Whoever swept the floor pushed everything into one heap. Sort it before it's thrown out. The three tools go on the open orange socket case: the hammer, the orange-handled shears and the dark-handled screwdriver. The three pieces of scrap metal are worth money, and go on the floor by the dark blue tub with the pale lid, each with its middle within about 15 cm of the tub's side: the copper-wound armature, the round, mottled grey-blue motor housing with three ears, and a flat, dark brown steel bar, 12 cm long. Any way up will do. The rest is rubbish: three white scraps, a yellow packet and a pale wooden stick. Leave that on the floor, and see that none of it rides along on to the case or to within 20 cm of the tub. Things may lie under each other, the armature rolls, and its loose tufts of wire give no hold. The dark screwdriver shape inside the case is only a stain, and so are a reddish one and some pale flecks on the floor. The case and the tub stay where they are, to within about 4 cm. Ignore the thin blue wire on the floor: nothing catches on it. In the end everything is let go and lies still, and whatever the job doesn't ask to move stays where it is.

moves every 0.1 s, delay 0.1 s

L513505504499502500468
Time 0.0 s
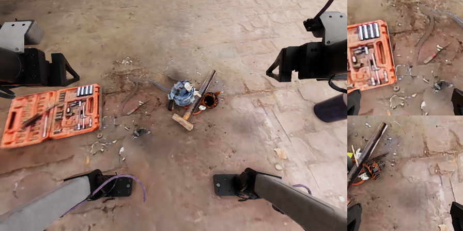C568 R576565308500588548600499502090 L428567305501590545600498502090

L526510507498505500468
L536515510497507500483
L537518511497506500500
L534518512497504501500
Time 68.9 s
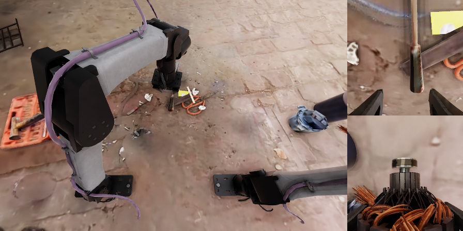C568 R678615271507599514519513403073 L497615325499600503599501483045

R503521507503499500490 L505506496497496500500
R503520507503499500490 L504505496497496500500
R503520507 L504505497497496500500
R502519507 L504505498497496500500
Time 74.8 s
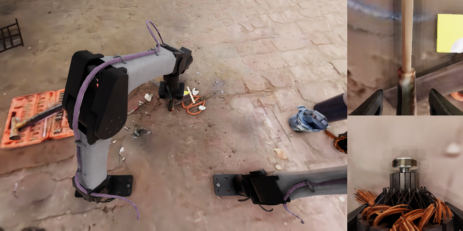C568 R678631272507598517519516403073 L501633325499600500600500490045

R500512499 L500504500
R501512499 L500504500
R501512499 L500504500
R501512499 L500504500
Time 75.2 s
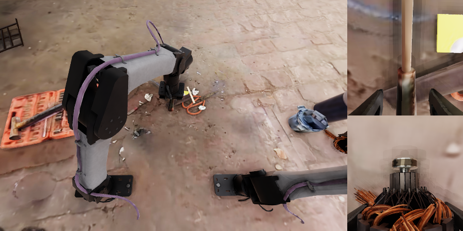C568 R678631272507598517519516403073 L501633325500600500600500490045

R500512499 L500504499
R500511499 L500502499
R500511499
R500512499
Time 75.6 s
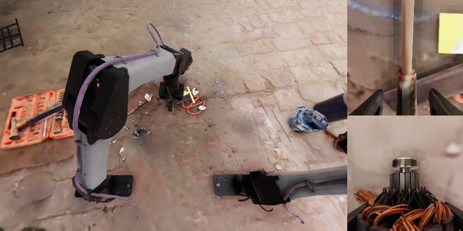C568 R678631272507598518519516403073 L501634325500600500599500490045

R500512499
R500512499499500501517 L500500500500500500460
R500512499499500501517 L500500500500500500460
R500511499499500501516 L500500500500500500476
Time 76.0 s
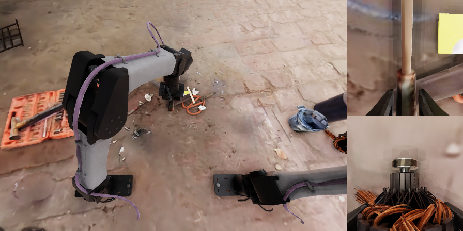C568 R679631273509598518519516403081 L501634325500600500599500490021

R495509497498500503500 L500500500500500500481
R493507496497500504500 L500500500500500500481
R491507495497500505500 L500500500500500500481
R490506495497500505500
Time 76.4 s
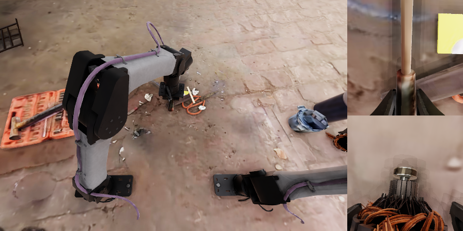C568 R681632273512597519520517403089 L501634325500600500599500490019

R490506495497500505500
R490507495497500505500
R489507495497500506500
R489506495497500506500
R489506495497500506500
R489492493497500505500 L500493500
R488478490497500505500 L500486500
R487465488497500505500 L500479500
R488452488497500504500 L500472500
R488444487498500503500 L500467502
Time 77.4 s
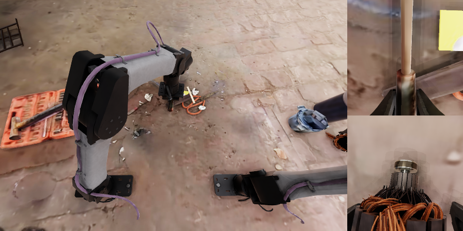C568 R680630273509598519520517404089 L501633324499600499599501490019

R485439486498501502500 L500464502
R477440490498501502500 L495464501
R469443496498500503500 L491464500502502499490
R460455505498500503500 L484467499502503499490
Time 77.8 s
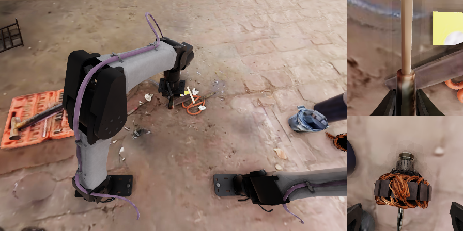C568 R679617271510598519520517403089 L501628324498600498599501490019

R455465511497501503500 L481467500503504499490
R450476518497501504500 L476469501503504499490
R450483520497502504500 L473474500503505499490
R455486517497503502500 L473478499502506500490
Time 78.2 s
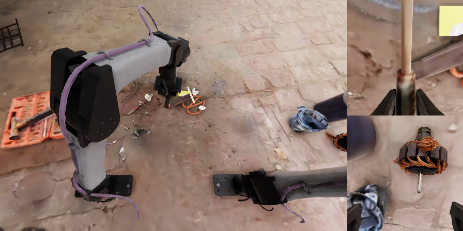C568 R668609277508598519522517404089 L497623324499600498599501488019

R458487514497504501500 L474479500503506500490
R460485515497504500500 L475478502504506499490
R461484515497504499500 L474478502504506499490
R461485515496504499500 L474477503505506499490
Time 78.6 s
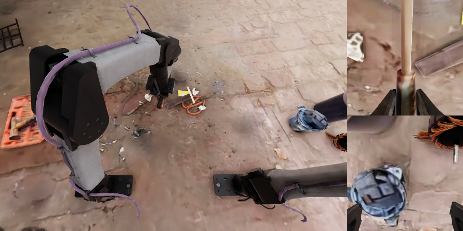C568 R655608285506598520523518404089 L489622322498600496599502484019

R460486514496504499500 L476477504506506499490
R461486514496505500500 L476478504506507500490
R461487513496505500500 L476479504506507500490
R462487512496505500500 L474480505506506500490
